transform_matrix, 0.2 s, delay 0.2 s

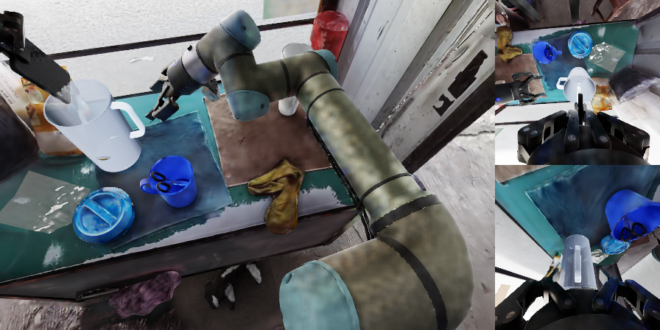R 616 225 1086, 0 77 -64, -100 0 0, 87. L 563 389 1284, 34 3 -94, -6 100 1, 11. Camera 150 -1 1607, 48 -2 -88, -3 -100 0
right matrix: 0.000 -1.000 -0.002 0.616 -0.639 -0.001 0.769 0.225 -0.769 0.001 -0.639 1.086; gripper: 0.087
left matrix: -0.939 -0.061 0.338 0.563 -0.054 0.998 0.027 0.389 -0.339 0.007 -0.941 1.284; gripper: 0.011

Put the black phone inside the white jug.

right matrix: 0.000 -1.000 -0.002 0.617 -0.640 -0.001 0.769 0.225 -0.769 0.001 -0.640 1.086; gripper: 0.088
left matrix: -0.966 -0.065 0.252 0.577 -0.062 0.998 0.019 0.394 -0.252 0.003 -0.968 1.218; gripper: 0.000
